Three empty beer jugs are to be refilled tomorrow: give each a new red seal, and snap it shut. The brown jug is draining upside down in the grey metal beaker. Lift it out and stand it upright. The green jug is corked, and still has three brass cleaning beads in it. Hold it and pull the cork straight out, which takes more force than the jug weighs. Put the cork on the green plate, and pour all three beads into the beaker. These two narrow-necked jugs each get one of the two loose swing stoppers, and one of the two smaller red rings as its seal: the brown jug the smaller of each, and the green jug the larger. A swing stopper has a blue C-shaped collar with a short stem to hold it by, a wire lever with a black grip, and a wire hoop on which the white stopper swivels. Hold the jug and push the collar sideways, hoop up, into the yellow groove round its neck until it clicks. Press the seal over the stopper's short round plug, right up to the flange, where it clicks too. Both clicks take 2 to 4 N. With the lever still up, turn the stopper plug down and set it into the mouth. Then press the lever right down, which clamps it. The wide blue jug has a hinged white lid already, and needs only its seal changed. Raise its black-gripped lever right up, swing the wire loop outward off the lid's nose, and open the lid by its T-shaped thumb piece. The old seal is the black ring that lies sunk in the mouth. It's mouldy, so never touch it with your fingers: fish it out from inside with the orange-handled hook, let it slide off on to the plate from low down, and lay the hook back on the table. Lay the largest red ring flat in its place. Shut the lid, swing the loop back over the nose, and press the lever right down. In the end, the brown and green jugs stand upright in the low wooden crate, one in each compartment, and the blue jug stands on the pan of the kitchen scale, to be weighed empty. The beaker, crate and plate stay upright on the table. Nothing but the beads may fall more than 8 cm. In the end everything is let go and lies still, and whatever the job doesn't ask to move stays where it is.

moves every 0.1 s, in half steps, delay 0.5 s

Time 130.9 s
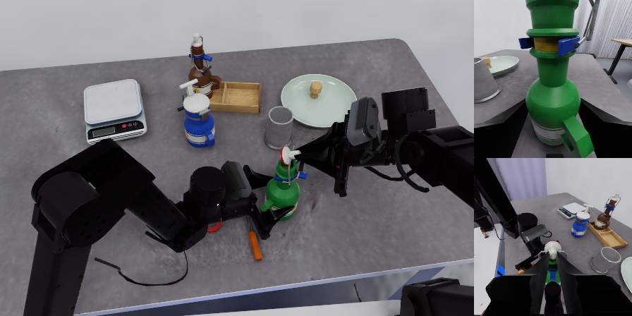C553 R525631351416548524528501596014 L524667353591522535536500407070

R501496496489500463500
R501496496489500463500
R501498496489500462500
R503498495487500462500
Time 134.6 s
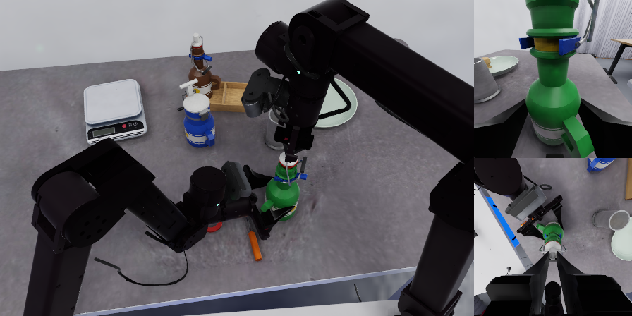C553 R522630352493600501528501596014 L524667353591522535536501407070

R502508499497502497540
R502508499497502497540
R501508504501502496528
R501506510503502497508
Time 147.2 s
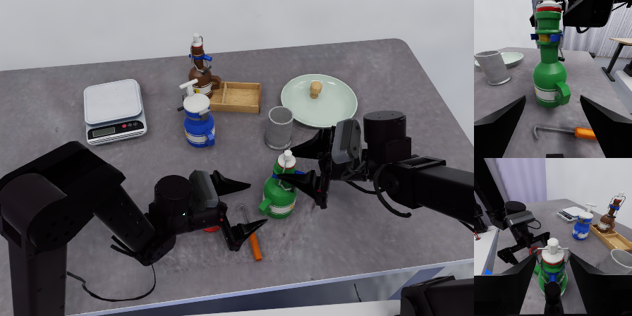C553 R520642353409533527528500596056 L509667347590523536537500407087

R500454500
R495446497506496505490
R491440498509492508490
R492448500511492509490
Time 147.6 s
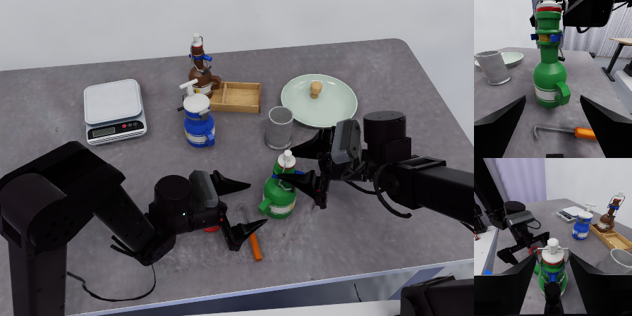C553 R520642353410534527529501596056 L509667347590523536537500407087

R492458500511492509490
R491464498511492509490
R491464498511492509490
R492462500513492509490
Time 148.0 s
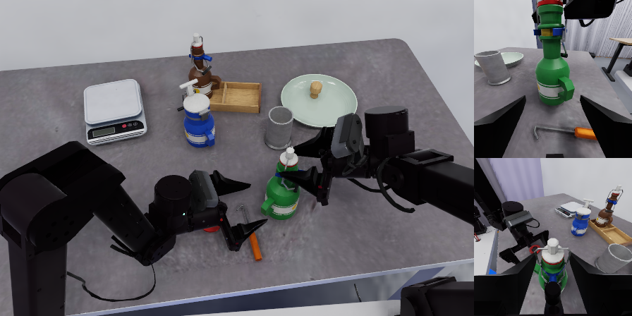C553 R521639353412539528532504595056 L509667347590523536537500407087

R492464500511492509490
R491468498510492507490
R493480498508494506490
R496490499
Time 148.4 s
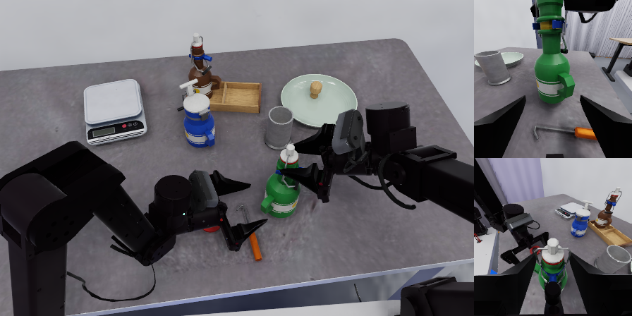C553 R521638353412539528532504595056 L509667347590523536537500407087

R498496501
hold
hold
hold
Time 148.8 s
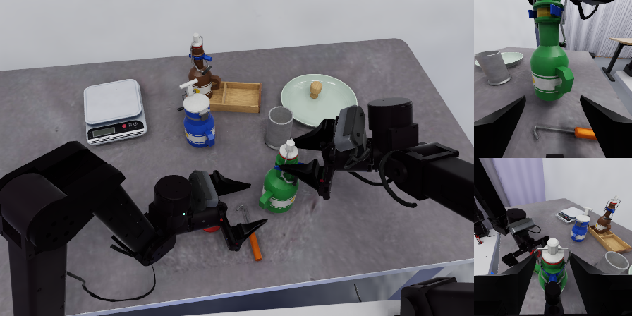C553 R520634353410535527530501596056 L509667347590523536537500407087

hold
R501498504
R501496510
R505484532
R508474548500502500490
R496466574500506500490
R483464592500506500490
R453476597498508501490
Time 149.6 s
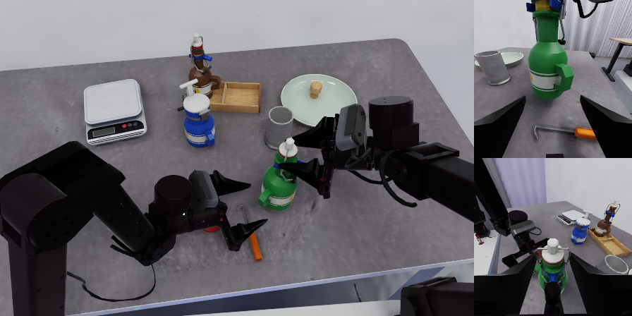C553 R520633354410533527529500596056 L509667347590523536537500407087

R432488595498510501490
R424498597498512499490
R430498603498512501490
R458498620502518499490
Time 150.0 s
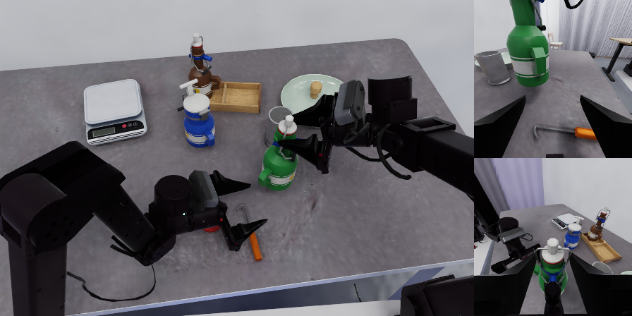C553 R518626367410532528530499596056 L509667347590523536537500407087

R479500631501520498490
R500502637501522498490
R514506635499520498490
R517514632497518497490
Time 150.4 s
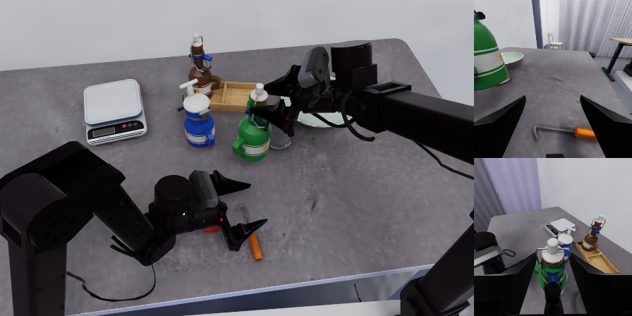C553 R504625384410532530531501595056 L509667347590523536537500407087

R514520629497518497490
R511522611497514497490
R509520595498512499490
R509516566498510499490
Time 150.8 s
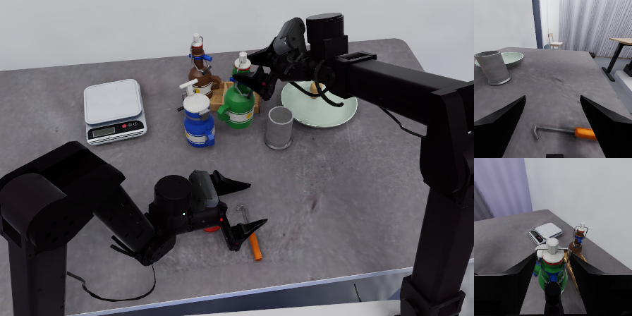C553 R500624409412531537539499592056 L509667347590523536537500407087

R507512546498508499490
R505508526498508499490
R506506513499506498490
R507506510499506498490
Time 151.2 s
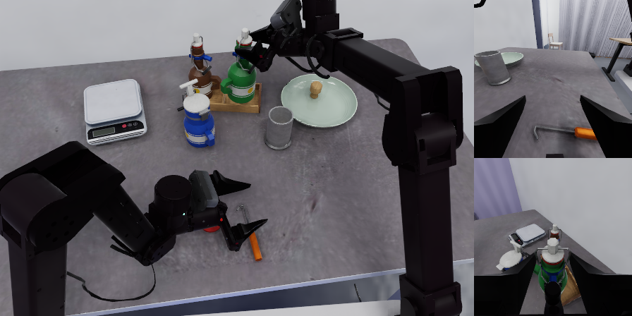C553 R501627430415531542544499590056 L509667347590523536537500407087

R507504510499506498490
R507504510499506498490
R507504510499506498490
R507504509499506498490
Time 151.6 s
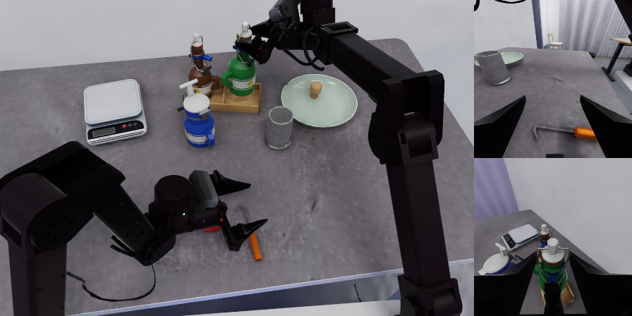C553 R501628435415531543545500589056 L509667347590523536537500407087

R504504507
R501502504
hold
hold
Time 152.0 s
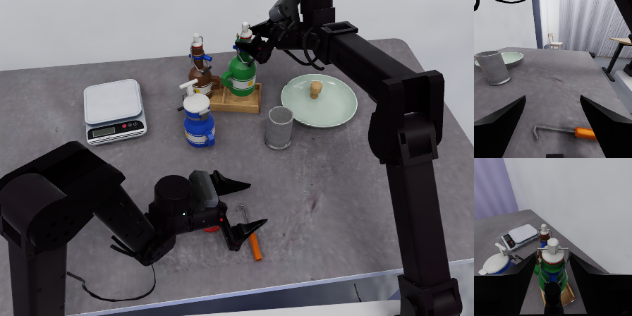C553 R501628435416532544546500589056 L509667347590523536537500407087

hold
R498506501
R497514503
R495528506
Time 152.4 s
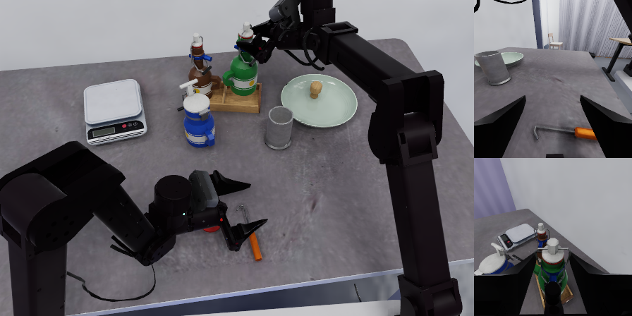C553 R502629436417533545548500588056 L509667347590523536537500407087

R495540506
R497548503
R498546501
R498536501
R498526501
R495516504
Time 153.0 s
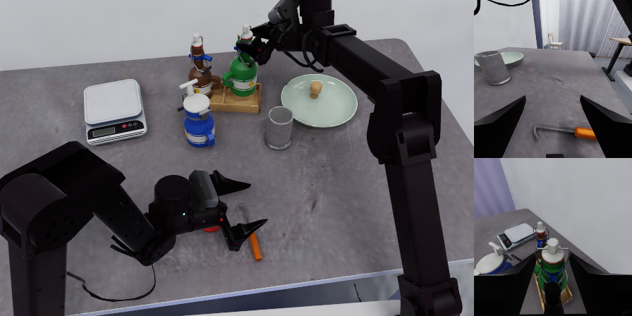C553 R502632437417532545548500588056 L509667347590523536537500407087

R493514504
R494510502500500500521
R498508501500500500521
R500510500499500498517
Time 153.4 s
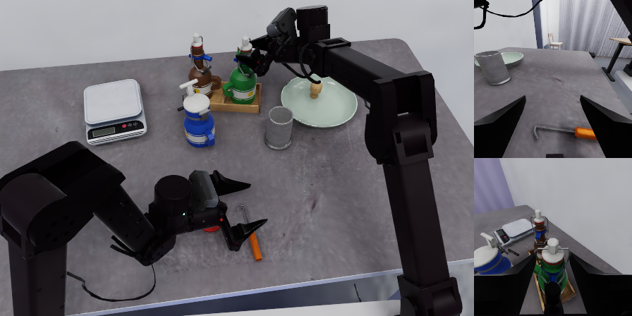C553 R502640437417533545548500588056 L509667347590523536537500407087

R503534495490502495500
R505540494486502496500
R505540494486502496500
R503536495488502495500
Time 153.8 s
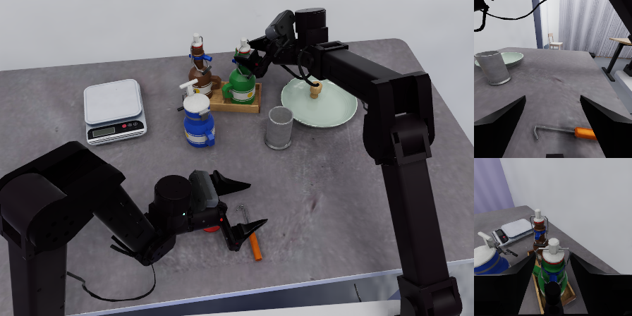C553 R500637438416528546547496588073 L509667347590523536537500407087

R503528497493502496500
R502520499
R502512501
R501506502
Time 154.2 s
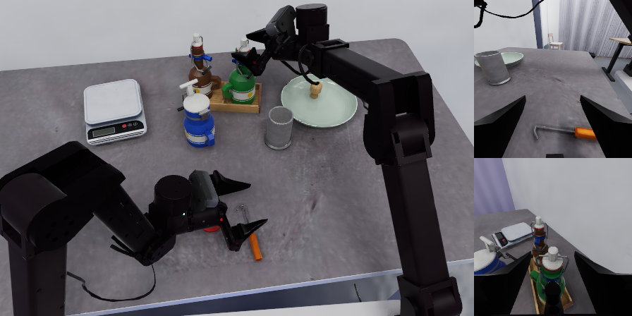C553 R500637438416529546547497588076 L509667347590523536537500407087

hold
hold
hold
hold
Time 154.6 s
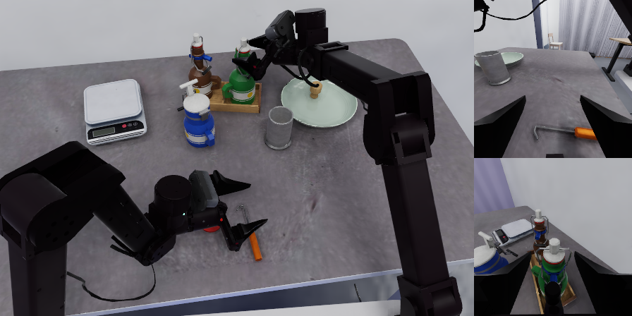C553 R501640437417531546548499588076 L509667347590523536537500407087

R508496498 L499500504498496501500
R513494494499502498500 L496500507498490501500
R531490485 L490502522498476501500
R547480476 L485502534498464501500
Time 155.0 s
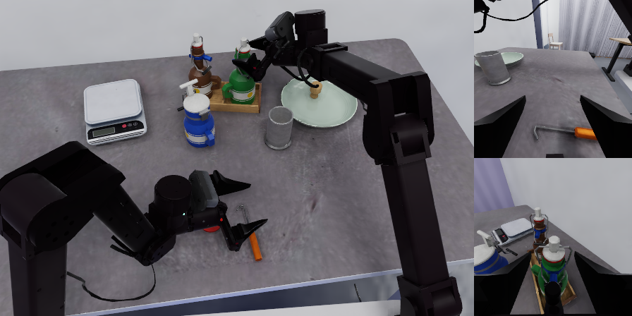C553 R501641437417532545548499588076 L509666347590523536537500407087

R558472471 L478502546498452501500
R559472466 L473504551496446499500
R550468450500496500492 L470504554498444499500
R543462433499496496492 L468504555498442499500
R537460406497494490495 L467504553498442501500
R536460388494494487500 L467506551496442501500
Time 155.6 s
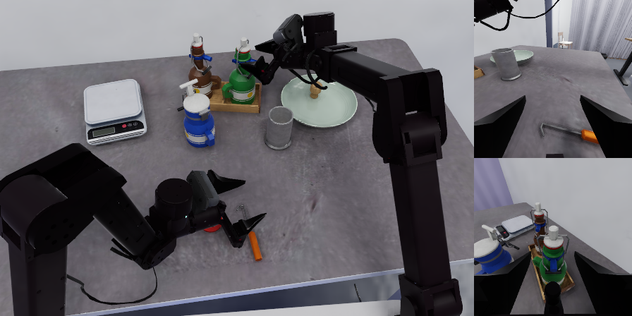C553 R509641433418534546549500587076 L506667352582525552554500416087

R531476377493492483500 L464510550496444501500
R531490375490492480500 L464512548496444499500
R528500373489494476500 L464512548496442499500
R527502371489496476500 L463512546496442501500
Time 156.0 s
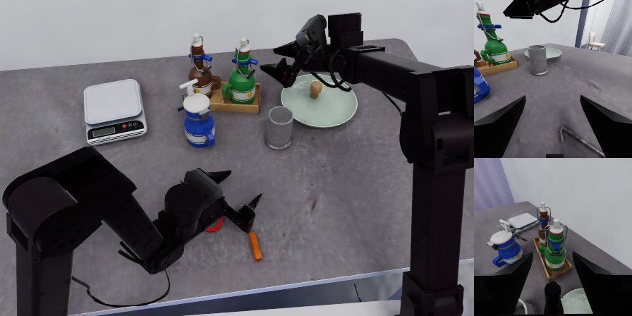C553 R518635421419537545549500587068 L501667362559525577580499439087

R523504369489494476500 L463512544494442502500
R523506369489494476500 L462514542494442502500
R518524374486494475500 L462514542494442502500
R515540377486494473500 L462516540494442502500
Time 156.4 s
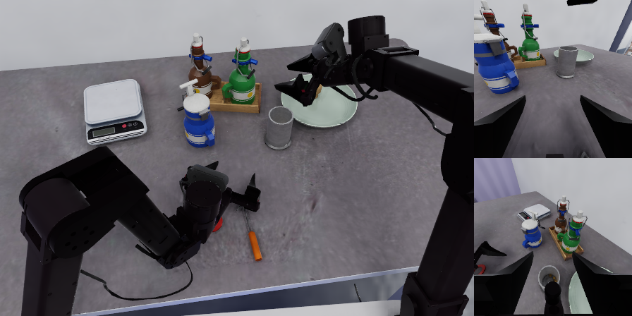C553 R524632398423550539545499589068 L496668372529526592596498470087

R509552400486494475500 L461514538497444503500
R504550420490496478500 L458514535497446503500
R502536448494498485500 L461514530497452503500
R500522465495498491500 L465512525497456503500
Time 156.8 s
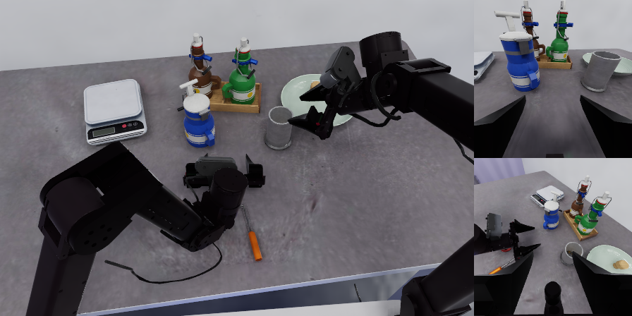C553 R528633374430564533542498591068 L490669382495528596600498506087

R499508484 L471512517497464503500
R501500489 L474512512497470505500
R500496494 L480510504497482505500
R500496494 L484508496499492504500
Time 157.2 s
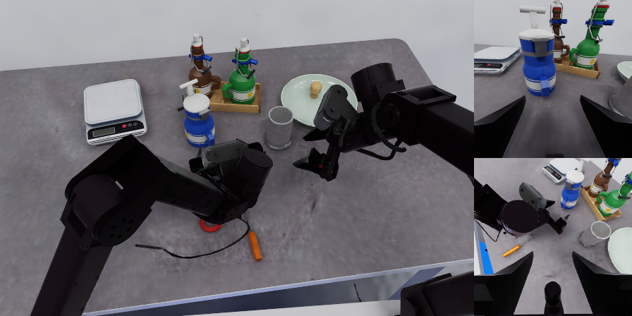C553 R529643358440576525538499592068 L485669390465530589593497537087

R500496494 L493504496
R500496494 L496500499
R499496496 L496496499
L496498499
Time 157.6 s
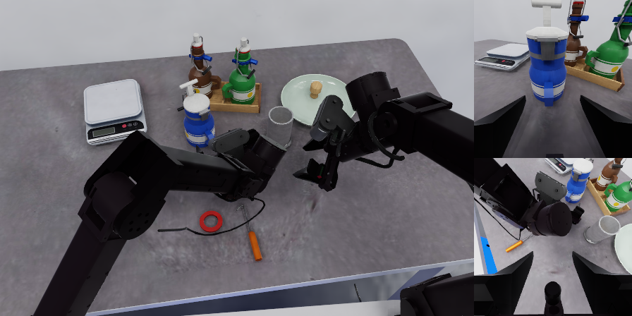C553 R529644356441577524537499593068 L482671393450531581585499553087

hold
hold
hold
hold
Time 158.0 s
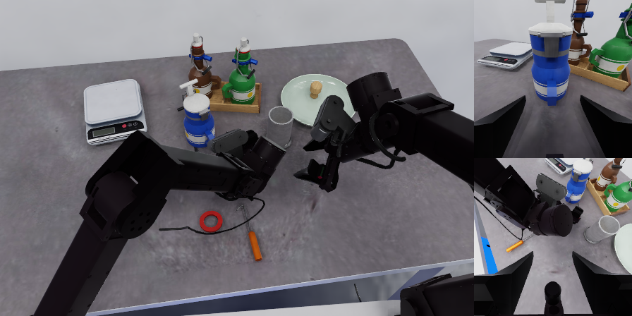C553 R529644356441577524538499593068 L482671393450531581585499553087

hold
L497500505
L494502508
L486502523
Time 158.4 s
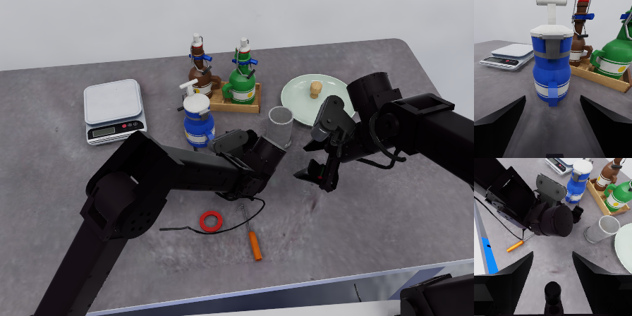C553 R529644356441577524538500593068 L481671393449530580584500554087

L478504533498500499500
L475506545
L476506548
L482506538
L489504528
L497504520
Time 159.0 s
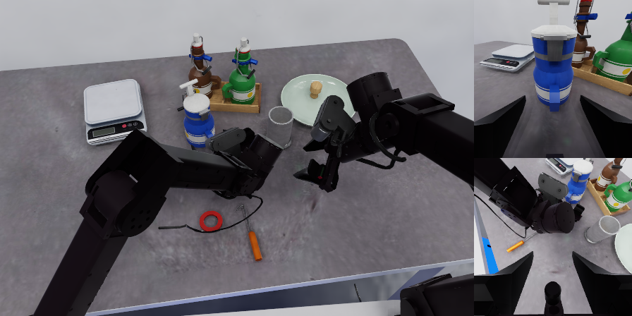C553 R529644356441577524538500593068 L478671396448530580583500555087

L499504517
L499504511499502498460
L502502506499502498460
L501502504500502500460
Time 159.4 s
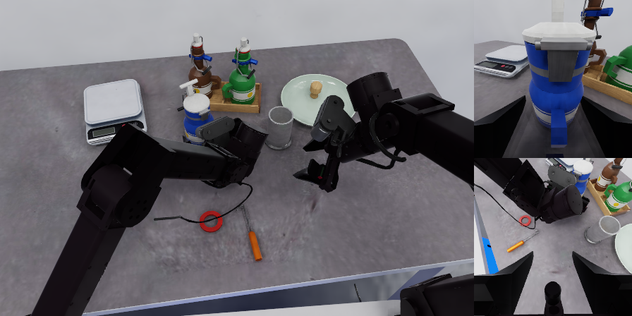C553 R529644356441577524538500593068 L473672403447531579583500555087

L501502502500502500460
L501502502500502500460
L501502502499502498460
L501496502
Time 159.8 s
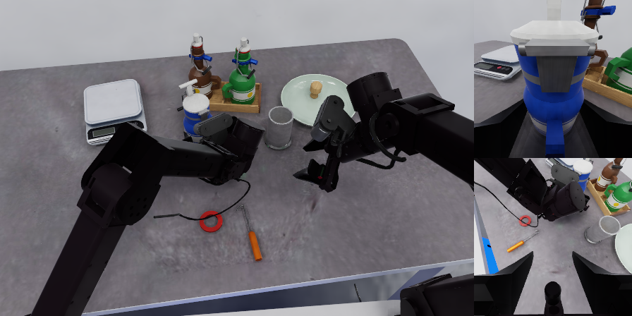C553 R529644356441577524538500593068 L473672405448531580584499555074

L501490502
L501476502
L501462502
L501456502
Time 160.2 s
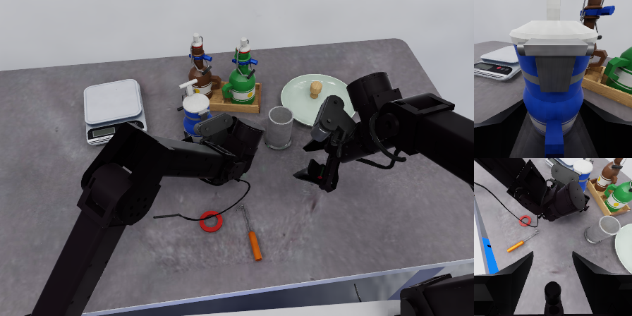C553 R529644356441577524538500593068 L473672405448531580584500555074

L501448502506496500490
L501450504510494499490
L499452504513494496490
L499456504513494496490
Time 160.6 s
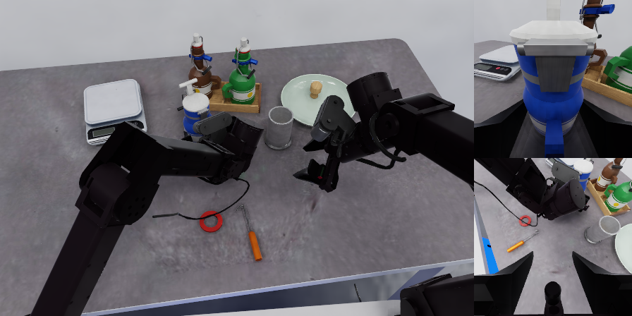C553 R529644356441577524538500593068 L473672405450534580585502553074

L501458504513494496490
L501460504514494498490
L502458506513494496490
L499464504512494499490
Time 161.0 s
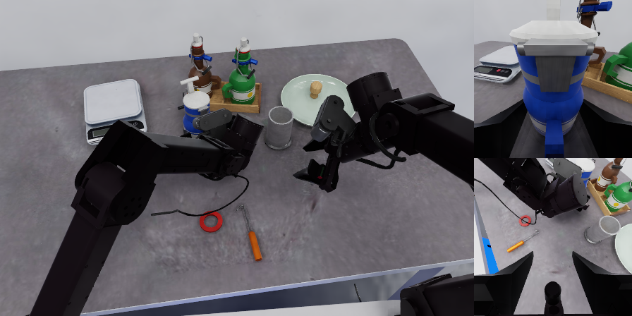C553 R529644356441577524538500593068 L473671405450536579585505552074

L498476501508494500490
L498490499
hold
hold
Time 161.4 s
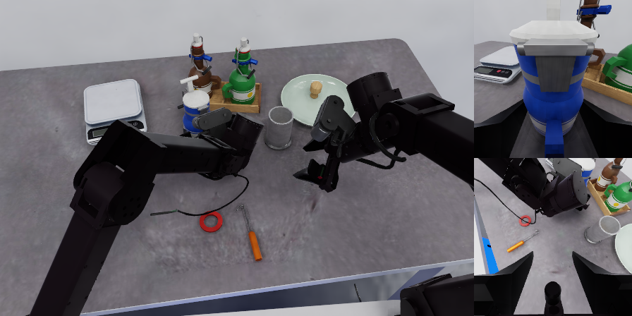C553 R529644356441577524538500593068 L473669405450535580585503552074

hold
L500500500501506502490
L499502498502510501490
L509500493502526499490
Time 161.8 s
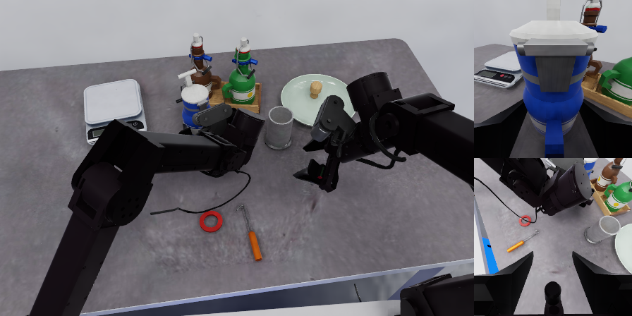C553 R529644356441577524538500593068 L473666405449532580584500554074

L518500491499540498490
L528496490501552498490
L532494489501558498490
L534492488503562495490
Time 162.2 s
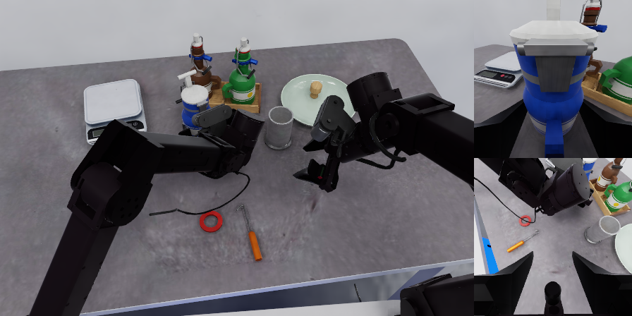C553 R529644356441577524538500593068 L472666404449530581585501553074

L538490487503564495490
L539490485505564494490
L543488482505566494490
L544486479505566494490
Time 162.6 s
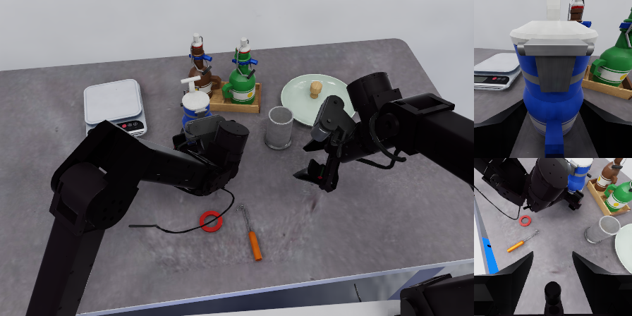C553 R529644356441577524538500593068 L474667400471532590595503530074

L544482479507568494490
L545480477506568492490
L547480474508570491490
L546478470508570491490
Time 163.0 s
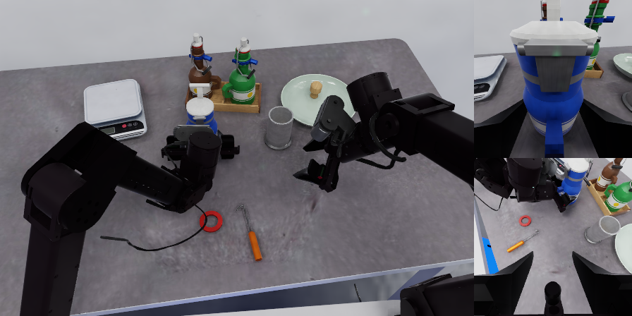C553 R529644356441577524538500593068 L477668396503534594600502496074

L546476466509572493490
L547476461509572493490
L547480460506572492490
L544482456506572492490
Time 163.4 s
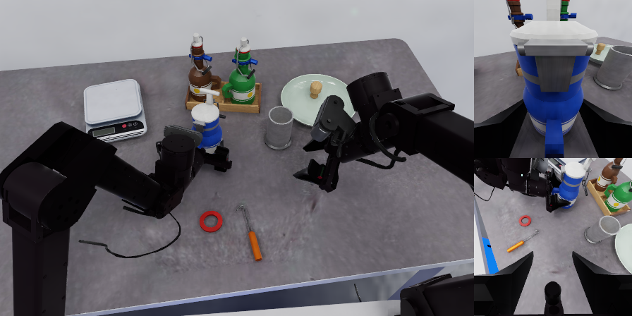C553 R529644356441577524538500593068 L481669392535536587593500462074

L542484452506574492490
L539488449504574493490
L538490445502576493490
L535490442502574491490
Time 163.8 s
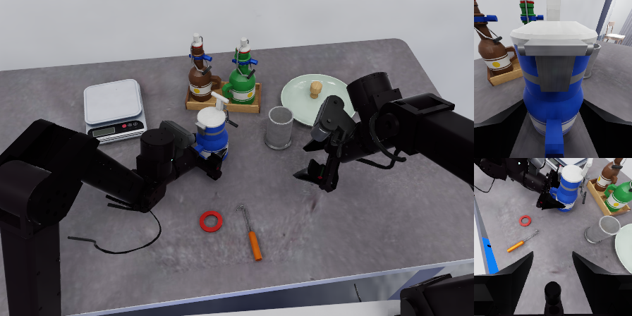C553 R529644356441577524538500593068 L485668388563535569574499433074

L532492439502574491490
L530492437499570490490
L526492438497566488490
L520488440496560485490
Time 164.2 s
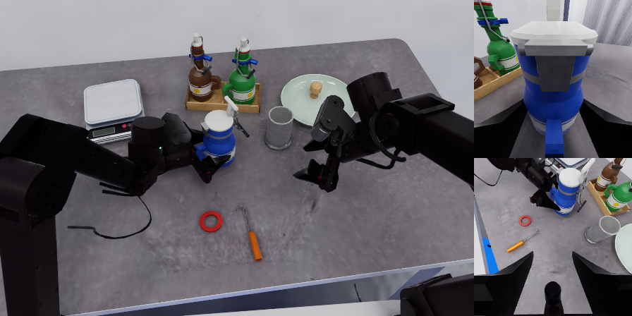C553 R529644356441577524538500593068 L490667384583534544547500412074

L516486441493554483490
L515482444492550479490
L516476446490546478490
L516472446488544474490
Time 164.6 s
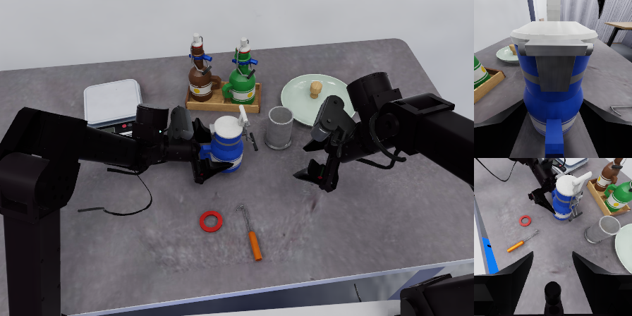C553 R529644356441577524538500593068 L494668380591537516516502401074

L517468445486540473490
R496504501 L520466446483536471490
R494508502 L522464452481534470490
R484522509 L519474457481528470490
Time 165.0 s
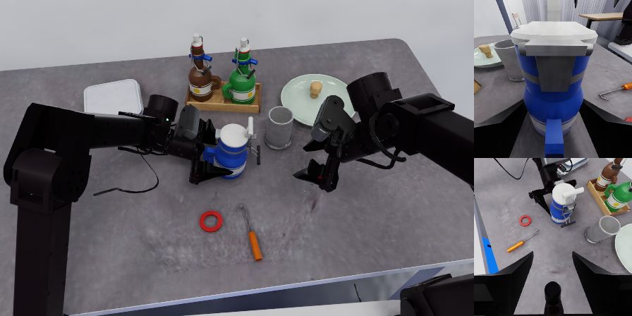C553 R529644356441577524538500593068 L495670377590542495493503400074

R477534513500504500500 L517486458477522471490
R464550519502506499500 L513494467478510475490
R455560525504508499500 L513500471477502479490
R456558527504508499500 L511504480481500485490
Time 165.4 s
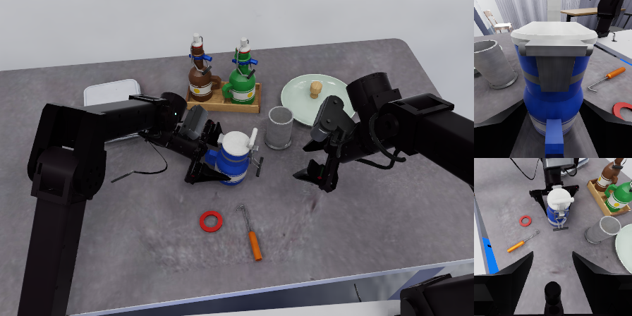C553 R529644356441577524537500593068 L496671373587544476472505404074

R462548528504508499500 L510508483482500487490
R473532522504506499500 L507506481484500488490
R482524516 L507506481487500489490
R493512510 L505506482485500492490
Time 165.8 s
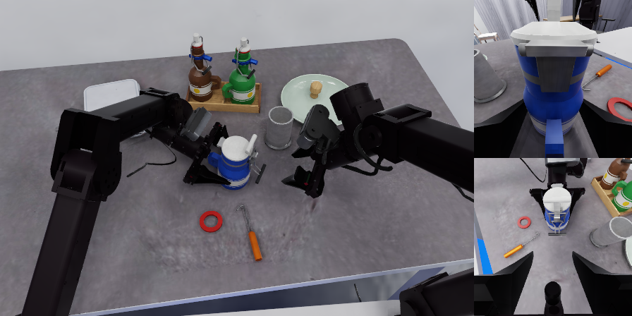C553 R522653357441577524538501592068 L497672371587538467463505407074

R500508508 L506506484486500494490
R502504508 L506506484486500494490
R502504506 L506506484486500494490
R504504505 L504506484488500495490
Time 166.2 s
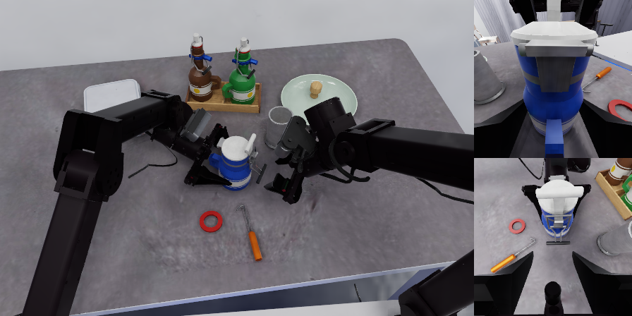C553 R516660360441577526540500592068 L498672370588534466463504407074

R504504505 L502506485491500496490
R501504504 L503504489491500498490
L502504491494500500490
L502504493
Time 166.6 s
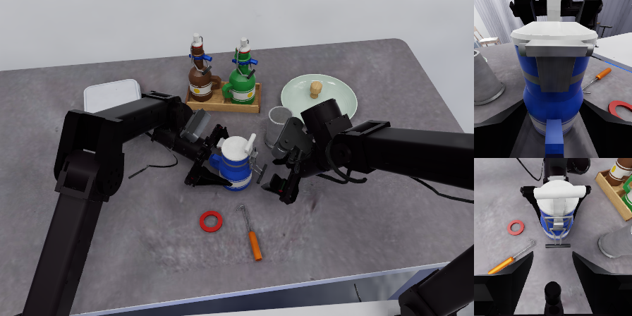C553 R515660360441577526540500591068 L498672370588533466463504407074

L501504496
hold
hold
hold
